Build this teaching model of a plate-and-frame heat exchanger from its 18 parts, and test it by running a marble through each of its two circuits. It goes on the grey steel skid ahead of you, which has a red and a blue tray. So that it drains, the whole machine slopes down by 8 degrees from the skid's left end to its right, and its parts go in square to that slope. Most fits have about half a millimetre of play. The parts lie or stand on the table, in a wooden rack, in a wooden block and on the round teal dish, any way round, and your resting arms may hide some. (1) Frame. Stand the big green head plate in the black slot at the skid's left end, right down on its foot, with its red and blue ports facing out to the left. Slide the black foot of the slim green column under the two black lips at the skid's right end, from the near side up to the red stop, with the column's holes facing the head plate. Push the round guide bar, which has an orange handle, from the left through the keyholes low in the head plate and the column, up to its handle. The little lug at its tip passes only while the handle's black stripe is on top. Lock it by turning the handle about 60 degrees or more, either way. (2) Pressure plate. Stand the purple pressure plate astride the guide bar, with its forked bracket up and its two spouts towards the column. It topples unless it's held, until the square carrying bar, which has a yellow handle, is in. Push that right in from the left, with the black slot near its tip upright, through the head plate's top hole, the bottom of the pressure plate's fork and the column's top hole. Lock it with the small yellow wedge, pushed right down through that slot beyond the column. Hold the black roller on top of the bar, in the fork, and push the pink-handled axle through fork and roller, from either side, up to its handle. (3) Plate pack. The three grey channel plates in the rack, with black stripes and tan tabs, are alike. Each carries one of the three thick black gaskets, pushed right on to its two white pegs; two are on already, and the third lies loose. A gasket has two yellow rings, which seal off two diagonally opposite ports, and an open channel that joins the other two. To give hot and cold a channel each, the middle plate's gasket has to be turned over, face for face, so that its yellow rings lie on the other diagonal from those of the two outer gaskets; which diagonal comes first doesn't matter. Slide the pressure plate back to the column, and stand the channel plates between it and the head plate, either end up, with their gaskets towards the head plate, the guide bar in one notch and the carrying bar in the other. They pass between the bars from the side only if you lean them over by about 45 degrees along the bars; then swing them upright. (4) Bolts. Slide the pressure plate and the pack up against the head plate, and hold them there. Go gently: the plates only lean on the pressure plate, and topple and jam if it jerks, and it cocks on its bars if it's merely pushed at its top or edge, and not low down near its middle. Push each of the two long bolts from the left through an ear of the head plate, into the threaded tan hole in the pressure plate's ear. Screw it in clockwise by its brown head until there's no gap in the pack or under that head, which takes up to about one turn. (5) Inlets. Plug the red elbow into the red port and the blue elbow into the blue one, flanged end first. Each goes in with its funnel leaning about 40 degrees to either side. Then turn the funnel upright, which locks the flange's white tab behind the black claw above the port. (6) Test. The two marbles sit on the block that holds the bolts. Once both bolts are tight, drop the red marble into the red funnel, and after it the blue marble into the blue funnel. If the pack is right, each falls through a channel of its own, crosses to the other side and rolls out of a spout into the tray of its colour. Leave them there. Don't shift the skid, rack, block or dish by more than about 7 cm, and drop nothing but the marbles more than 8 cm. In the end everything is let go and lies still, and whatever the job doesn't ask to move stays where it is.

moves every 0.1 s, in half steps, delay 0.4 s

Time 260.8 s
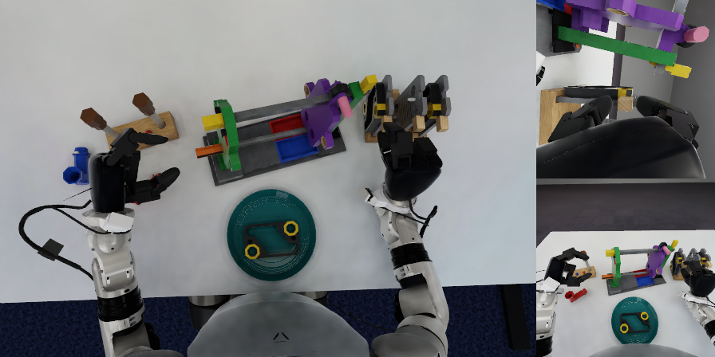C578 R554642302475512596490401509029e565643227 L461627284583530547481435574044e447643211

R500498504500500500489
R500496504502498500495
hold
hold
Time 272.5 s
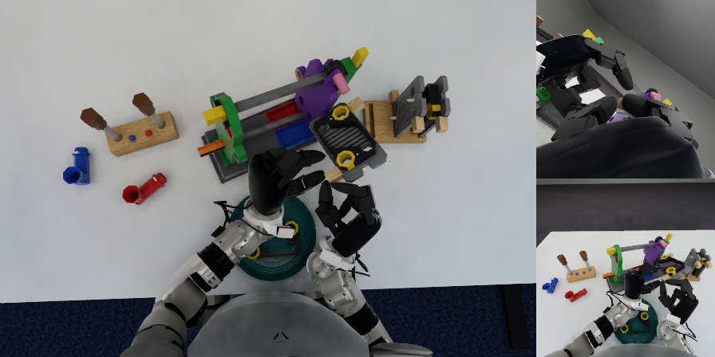C578 R528633276452482586572436527008e549651203 L522635284590501543484408536045e466645230

R492512502494498498495 L506494500
R492512502494498500495 L506494500
R490512502494498500495 L506494500
R490512500494498500495 L504494498
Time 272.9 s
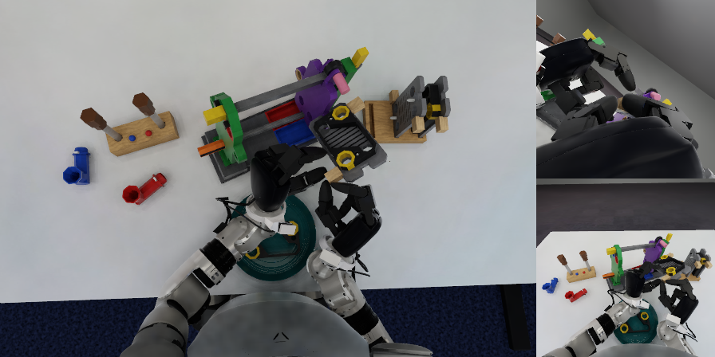C578 R528633276452482586572436527008e549651203 L522635285590500543483408535045e467644231

R490512500494498498495 L502496500
R490512502494498498495
R492512502494498500495
R492512502494498500495
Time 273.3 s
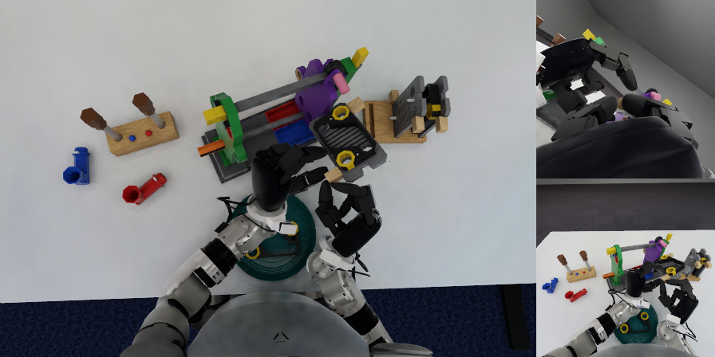C578 R528633276452482586572436527008e549651203 L523635285590499543482408535045e467644232

R492512500494498500495
R490512500494498498495 L504500500
R490512502494498498495 L506500502
R490512502494498500495 L514500505
R492512502494498500495 L518502509
R492512500494498500495 L520504509
R490512500494498498495 L516506509
R490512502494498498495 L516506509500500504500
R490512502494498500495 L516506507
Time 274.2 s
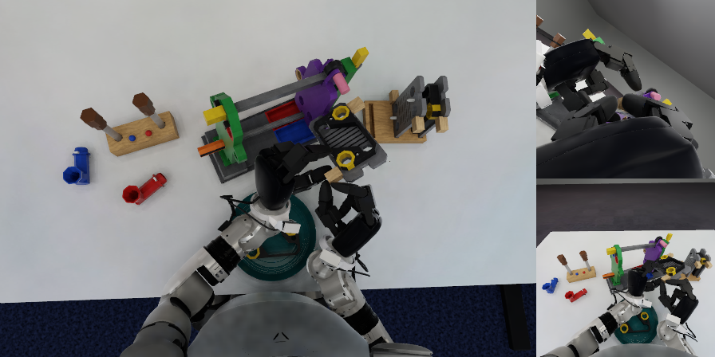C578 R528633276452482586572436527008e549651203 L525633285591497542481408534045e469644233

R492512502494498500495 L516506507
R492512500494498500495 L512506505
R490512500494498498495 L508506502500500502491
R490512502494498498495 L506504500500502502491
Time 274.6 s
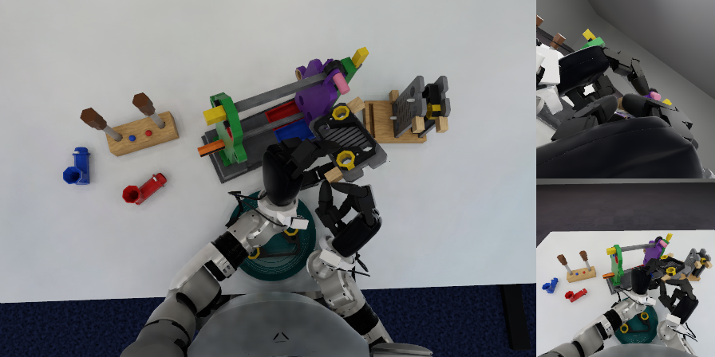C578 R528633276452482586572436527008e549651203 L528633287591498542482408534045e472643235

R490512502494498500495 L504502500500502502474
R492512500494498500495 L504502498500502502476
R492512500494498500495 L502504498500500502474
R490512502494498498495 L502502498502500500484
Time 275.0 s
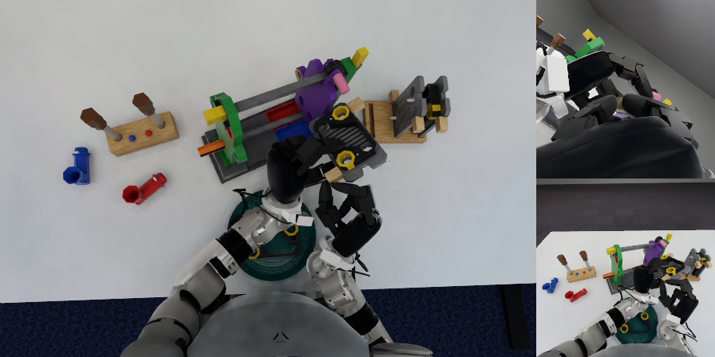C578 R528633276452482586572436527008e549651203 L529634288590498543482408535043e473642236

R490512502494498500495 L502500498502500500488
R492512500494498500495 L502502498502500500488
R492512500494498500495 L502500498500500500488
R492512500494498498495
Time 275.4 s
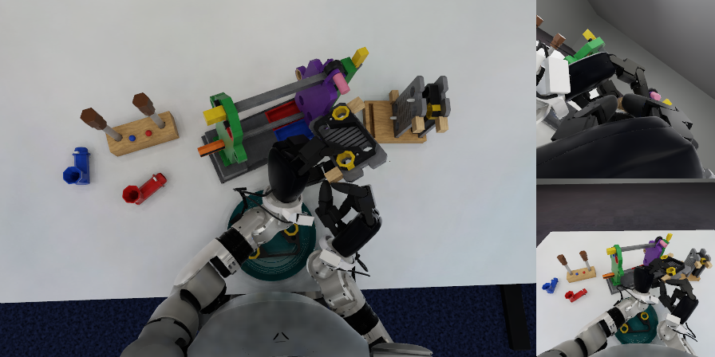C578 R528633276452482585572436527008e549651203 L530634288591499542483408535023e473642236

R490512500494498500495
R490512502494498500495
R492512502494498500495
R492512500494498498495
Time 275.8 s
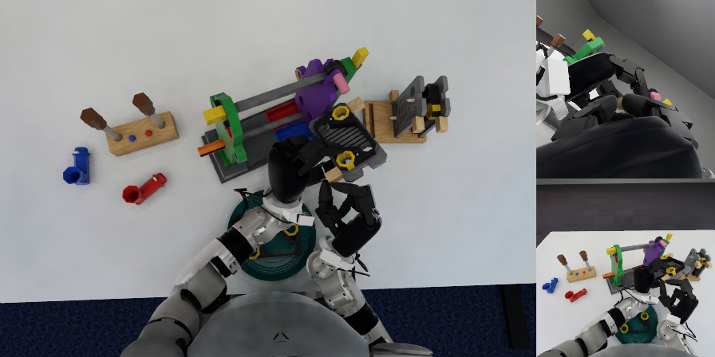C578 R528633276451482585572436527008e549651203 L530634288590499543482408535023e474642236

R490512500494498498495
R490512500494498500495
R492512502494498500495
R492512502494498500495
R490512500494498498495
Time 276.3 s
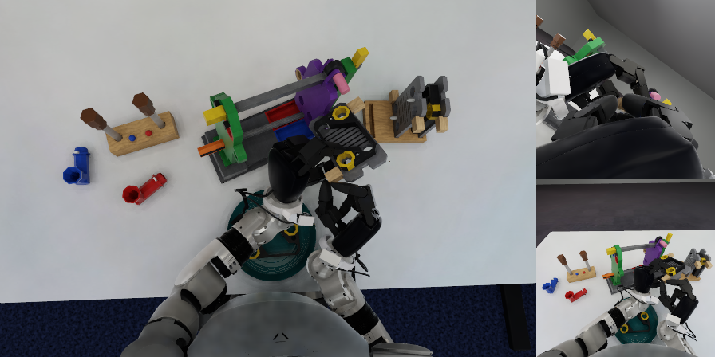C578 R528633276452482585572436527008e549651203 L530634288590499543482408535023e474642236

R490512500494498498495
R490512500494498500495
R492512502494498500495
R494512500494498500514
R494510498494498498500
R500506494494498498500
R504502492494498498496
R513492487494498500504
R517486483
R525478477498500502512 L496502504
R529474473500500502511 L494504506
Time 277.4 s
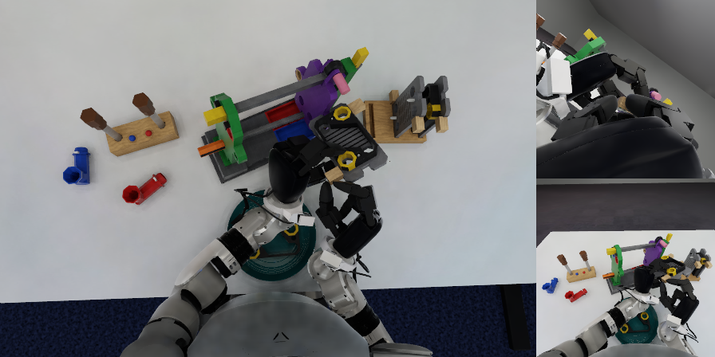C578 R529633276451484585570435529011e550651202 L530634288591499542483408535022e474642236

R523474477502500502514 L494506508
R513480483502498502512 L494506508
R504492490500498502510 L496506506
R498498494498498502508 L496506504
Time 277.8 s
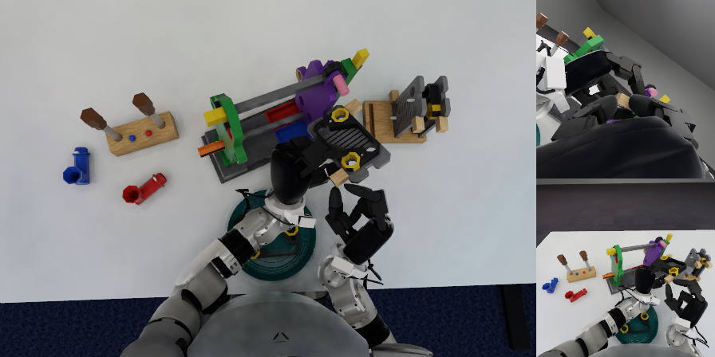C578 R532631273450487586570436531015e552649199 L531633287591497541482408534022e474642236

R494502496498498502506 L498504504
R494504496498498502506 L498502504
R494504496498498502505
R494504496498498502505
